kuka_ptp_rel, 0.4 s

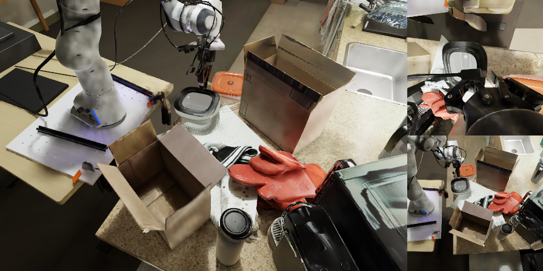R joints 30 16 20 -139 -34 134 74, 301 272 98, 5 -41 -91, -6 91 -41, 42. Camera 652 -551 845, -25 59 -77, 92 39 0

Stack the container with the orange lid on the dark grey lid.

PTP_REL {A1 0.09, A2 -3.15, A3 1.87, A4 1.37, A5 3.76, A6 -3.84, A7 -2.40}
GRIP(42.2)
